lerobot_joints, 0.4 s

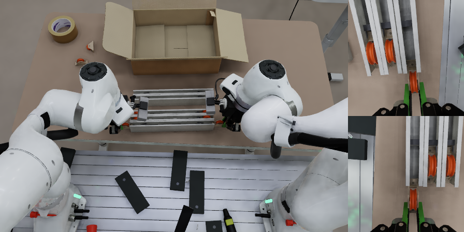R joints 56 -33 -21 -169 -4 145 -54, 256 -179 43, -1 20 -98, 100 8 0, 13. L joints -3 -45 -44 -167 -39 127 76, 233 199 44, 0 -3 -100, -100 -6 0, 14. Camera -196 -9 1026, 43 1 -90, 4 -100 0
{"right_j1.pos": 56.1, "right_j2.pos": -33.3, "right_j3.pos": -21.3, "right_j4.pos": -169.0, "right_j5.pos": -4.1, "right_j6.pos": 144.5, "right_j7.pos": -53.6, "right_grip.pos": 15, "left_j1.pos": -3.2, "left_j2.pos": -45.4, "left_j3.pos": -44.1, "left_j4.pos": -166.8, "left_j5.pos": -39.2, "left_j6.pos": 127.3, "left_j7.pos": 75.6, "left_grip.pos": 15}

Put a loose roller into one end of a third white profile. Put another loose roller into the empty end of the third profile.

{"right_j1.pos": 57.4, "right_j2.pos": -31.4, "right_j3.pos": -20.7, "right_j4.pos": -168.2, "right_j5.pos": -3.2, "right_j6.pos": 145.8, "right_j7.pos": -52.6, "right_grip.pos": 0, "left_j1.pos": -2.5, "left_j2.pos": -44.1, "left_j3.pos": -45.5, "left_j4.pos": -165.6, "left_j5.pos": -39.7, "left_j6.pos": 127.8, "left_j7.pos": 74.8, "left_grip.pos": 0}
